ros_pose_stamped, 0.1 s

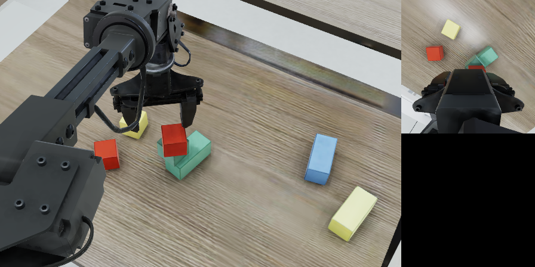R 285 90 114, 0 1 -100, 61 -79 -1, 50. Camera -12 -136 589, 51 29 -81, 50 -87 0
pose: {position: {x: 0.2846, y: 0.0896, z: 0.1138}, orientation: {x: -0.946, y: -0.324, z: 0.000, w: 0.006}}
gripper: {position: 0.0501}

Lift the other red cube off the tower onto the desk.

pose: {position: {x: 0.2881, y: 0.0790, z: 0.1118}, orientation: {x: -0.947, y: -0.321, z: 0.000, w: 0.004}}
gripper: {position: 0.0510}
